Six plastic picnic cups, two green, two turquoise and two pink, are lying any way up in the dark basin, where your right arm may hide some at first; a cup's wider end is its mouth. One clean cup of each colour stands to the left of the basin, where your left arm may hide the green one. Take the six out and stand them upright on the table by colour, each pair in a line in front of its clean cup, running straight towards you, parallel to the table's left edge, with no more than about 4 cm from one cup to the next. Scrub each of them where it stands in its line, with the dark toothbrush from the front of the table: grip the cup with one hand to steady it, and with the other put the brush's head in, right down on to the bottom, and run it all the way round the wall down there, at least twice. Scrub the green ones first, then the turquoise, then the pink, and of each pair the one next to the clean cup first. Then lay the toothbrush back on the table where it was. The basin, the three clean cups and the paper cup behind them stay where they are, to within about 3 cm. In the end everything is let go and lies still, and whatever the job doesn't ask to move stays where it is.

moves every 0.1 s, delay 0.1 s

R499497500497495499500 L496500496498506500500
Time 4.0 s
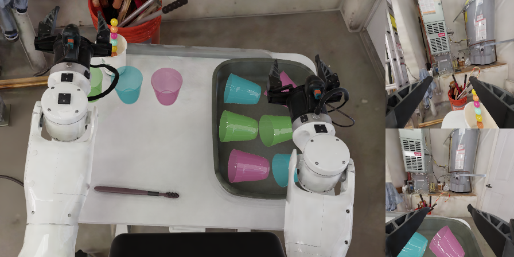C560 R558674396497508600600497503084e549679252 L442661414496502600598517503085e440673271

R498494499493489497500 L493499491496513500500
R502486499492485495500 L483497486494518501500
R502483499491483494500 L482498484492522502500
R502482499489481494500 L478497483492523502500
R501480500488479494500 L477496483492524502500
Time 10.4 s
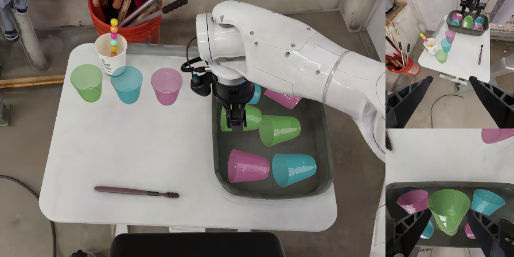C560 R526692368516599498502502600062e571609317 L409659371554583514526500403085e386611285

R504479505
R501491503
R499499499
R498499499
hold
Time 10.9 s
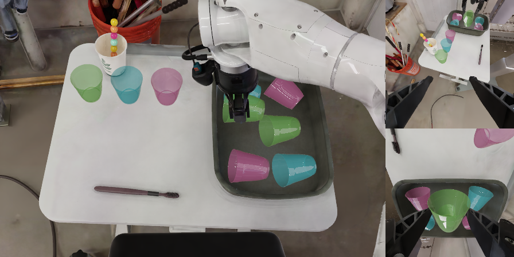C560 R527687369517598500501500600062e572602317 L409659371554583514526500403085e386611285

hold
hold
R488494501501495506490
R476488502502490511490
R465487504503489518490
R458489504503489523490e514507495
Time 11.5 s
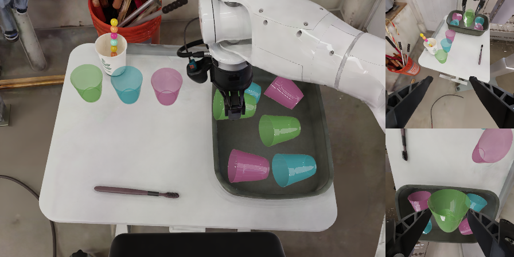C560 R518683370502600503489497599062e574603316 L409659371554583514526500403085e386611285

R457495503502492526490e516515494
R458499504503494526490
R456502502502498527490
R454503501501500528490
R452502502501504528490
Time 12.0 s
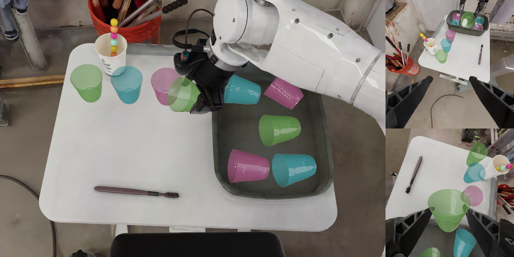C560 R494681372455589507484484597062e580615313 L409659371554583514526500403085e386611285

R451502502500507528490
R447502500499509527490
R445503500498512526490e490550488
R439504498497515525490e481555486
R436507498496518525490
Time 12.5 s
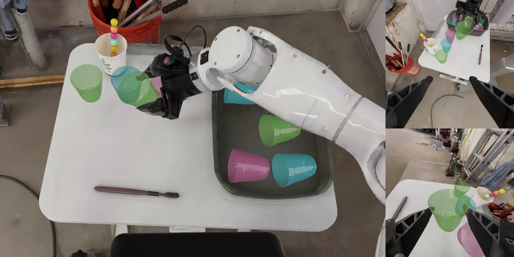C560 R466680375421558521513482597062e577635308 L409659371554583514526500403085e386611285

R439515497495520522490
R444523497494520520490
R457531496494516515490
R469537497495513510490
R484534500497509505490
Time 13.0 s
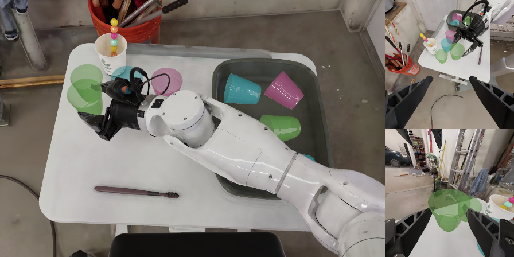C560 R441690375417534544546497589062e562656300 L409659371554583514526500403085e386611285

R493530499498504502490
R500521501
R501516500e494506494
R500508500499500500516e496505495
R501503500499501501516
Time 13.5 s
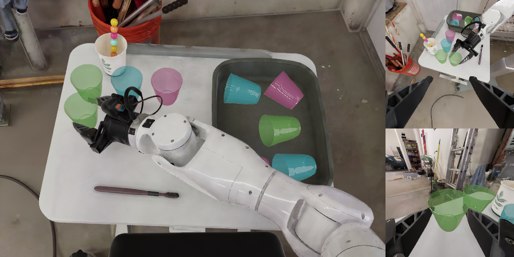C560 R439699375418533546549499587063e556660297 L409659371554583514526500403085e386611285

R501501501500501500513
hold
hold
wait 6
R513494494
R526488487501499499500
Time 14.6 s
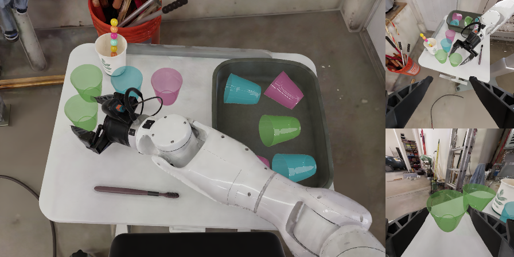C560 R440699374418534547549499587077e559660296 L409659371554583514526500403085e386611285

R535477486504495495500
R537468486506491491500
R538458493511487485500
R539455499514484480500
R544457504515485477507
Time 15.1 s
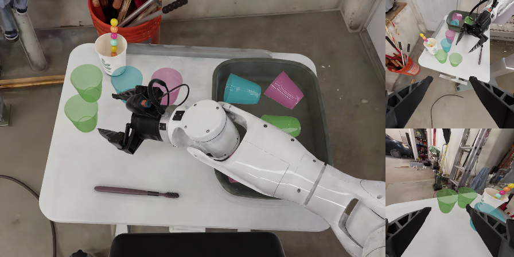C560 R457687368419544538534483593077e576652297 L409659371554583514526500403085e386611285

R549461507515487474507
R556472505514492474500e530458505
R560478504514496475500e530464497
R564490501509499478500
R566496501507501480500
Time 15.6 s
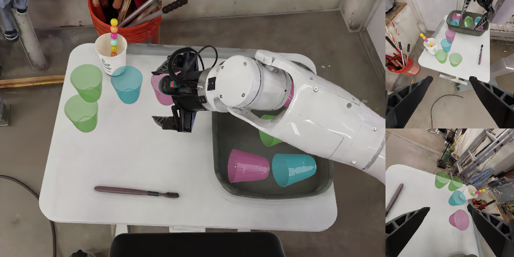C560 R488673369441571540502452588083e593630300 L409659371554583514526500403085e386611285

R568503503503503482500
R567506504500504484500
R560509512495506486500
R551513517491508487500
R538516527490512485500e481493522
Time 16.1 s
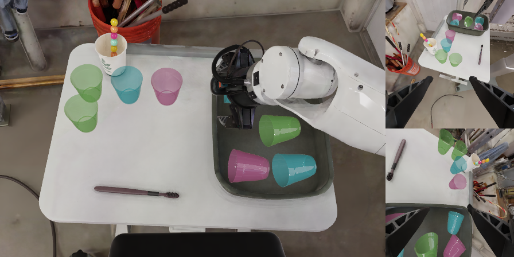C560 R519678373467586539496457590083e598620298 L409659371554583514526500403085e386611285

R526518532488515484500e466493534
R512518533487516485500
R510518535488517484500
R506515529490513487500
R506511524492511489500
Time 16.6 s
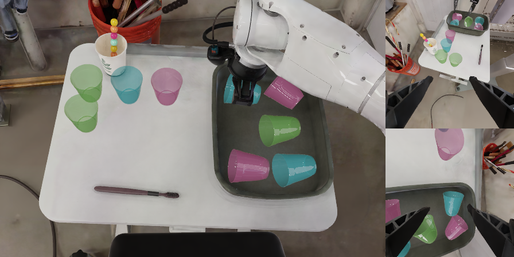C560 R527687387499597525511476596083e582616312 L409659371554583514526500403085e386611285

R505505514496506494500
R501500505
R502499500
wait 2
R502508501
R502517502
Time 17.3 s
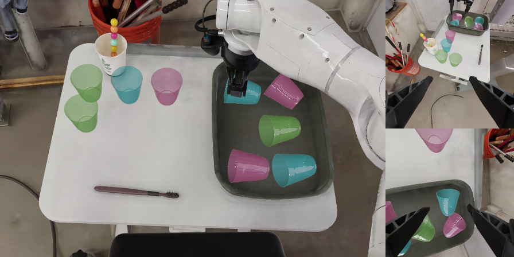C560 R529690393507598520517479596083e570615317 L409659371554583514526500403085e386611285

R501527503
R499531503
R499529502
R499526502
R499518502
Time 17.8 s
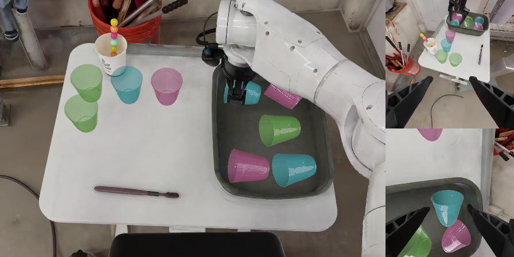C560 R530703395508598520517479596083e568620317 L409659371554583514526500403085e386611285

R500513501
R499506501500500500460
R499503499500500500460
R498501499500500500460
R499501500500500500460
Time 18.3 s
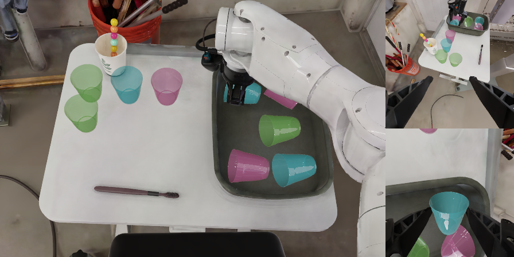C560 R530706395508598520517479596065e566623317 L409659371554583514526500403085e386611285

R500501500500500500460
R499501499500500500460
R499487499
R499473500
R501462503
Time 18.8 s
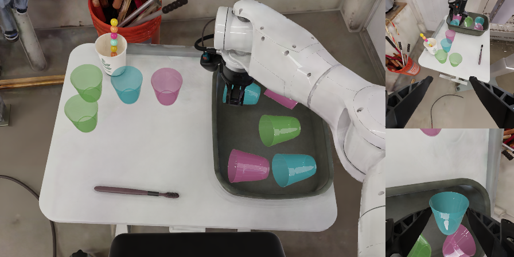C560 R529702394507598519517480597065e567620317 L409659371554583514526500403085e386611285

R502459503
R502462503
R502466503
R502481502
R502492502
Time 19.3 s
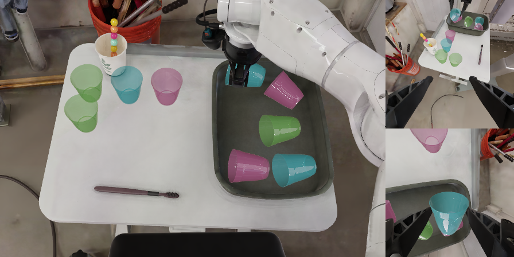C560 R529686395507598520517479596065e570613317 L409659371554583514526500403085e386611285

R502499501
R502499501
R501499501
R501499501
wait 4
R497493499506495500490
R494486497512490500490
R488480494516485503490
R485477492518482505490
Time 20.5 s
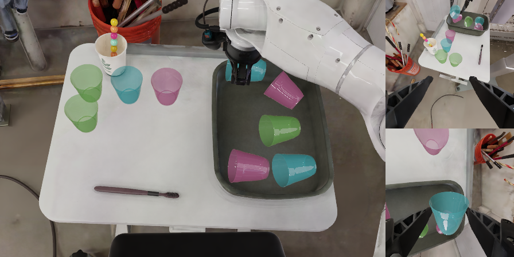C560 R527681395504594535505465593065e579613313 L409659371554583514526500403085e386611285

R481480487517481509490
R478482484515481512490
R474487481511484518490
R471491480507487522490
R470496479505492525490
